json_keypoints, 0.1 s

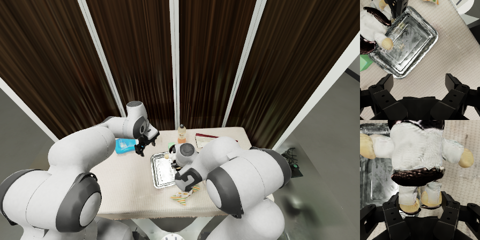R 402 -57 106, 27 8 -96, 26 -97 -1, 62. L 428 136 244, -11 -7 -99, -81 58 5, 85. Camera -116 -49 1058, 70 0 -72, 0 -100 0
{"right": {"points": [369.4, -66.8, 221.0, 391.1, -17.8, 106.1, 412.5, -96.8, 105.6]}, "left": {"points": [441.4, 144.9, 362.6, 385.8, 166.6, 246.0, 471.1, 105.6, 241.3]}}

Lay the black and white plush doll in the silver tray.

{"right": {"points": [363.4, -40.6, 221.1, 387.6, -4.1, 106.1, 403.2, -56.4, 105.7]}, "left": {"points": [466.2, 123.0, 351.4, 411.7, 148.5, 235.1, 488.9, 77.6, 230.7]}}
